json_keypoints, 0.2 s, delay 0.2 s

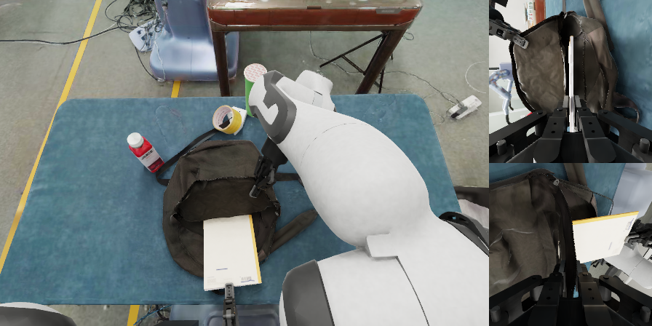R 446 -50 150, -59 45 -67, -78 -11 61, 10. L 191 22 111, 93 7 -37, -37 -3 -93, 6. Camera 222 -31 861, 39 1 -92, -2 -100 -2
{"right": {"points": [517.0, -103.5, 230.2, 458.1, -48.2, 140.2, 434.3, -51.6, 158.8]}, "left": {"points": [79.6, 12.6, 155.4, 185.9, 21.1, 99.0, 195.4, 21.9, 122.8]}}

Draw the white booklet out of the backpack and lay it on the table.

{"right": {"points": [517.0, -103.4, 230.2, 454.2, -48.8, 143.2, 438.1, -51.0, 155.8]}, "left": {"points": [78.7, 9.5, 155.2, 185.4, 17.9, 100.1, 193.1, 18.6, 118.6]}}
